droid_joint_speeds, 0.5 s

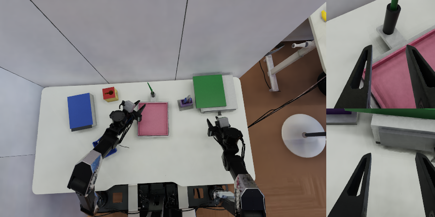R joints -2 95 -39 -22 13 -3, 394 -312 91, 81 16 -57, 16 -99 -5, 46. L joints -26 123 -77 -23 -10 -1, 494 55 104, 72 -56 -41, -58 -81 10, 35. Camera 286 -58 960, 20 0 -98, -5 -100 -1

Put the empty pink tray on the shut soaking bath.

[-0.20, 0.05, -0.19, 0.38, -0.10, -0.07, 0.54, -0.15, -0.12, -0.15, 0.56, 0.47, -0.23, 0.59]
